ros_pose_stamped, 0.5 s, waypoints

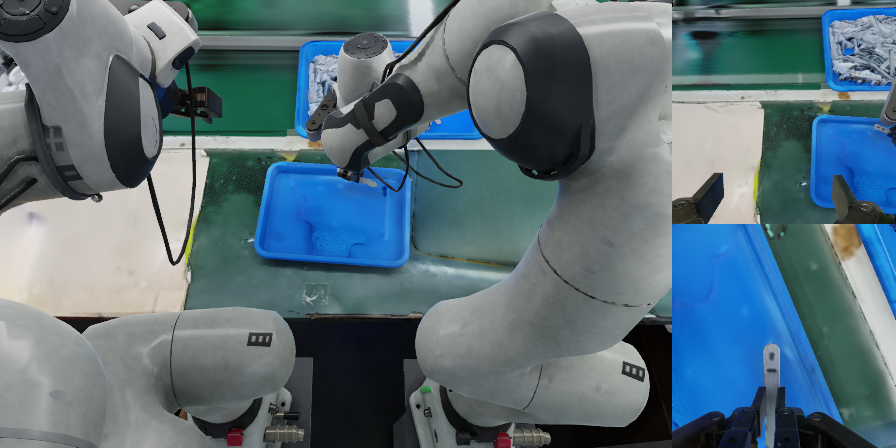R 457 -14 67, 1 0 -100, 89 -45 1, 12. L 344 258 385, 46 1 -89, 0 -100 -1, 88. Camera -119 16 923, 47 1 -88, 1 -100 -1
right_pose: {position: {x: 0.4570, y: -0.0144, z: 0.0671}, orientation: {x: 0.853, y: 0.522, z: 0.004, w: 0.002}}
right_gripper: {position: 0.0121}
left_pose: {position: {x: 0.3445, y: 0.2580, z: 0.3852}, orientation: {x: -0.972, y: 0.001, z: -0.235, w: 0.005}}
left_gripper: {position: 0.0875}

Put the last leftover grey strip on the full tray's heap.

right_pose: {position: {x: 0.6506, y: -0.0973, z: 0.0778}, orientation: {x: 0.937, y: 0.350, z: -0.002, w: 0.000}}
right_gripper: {position: 0.0003}
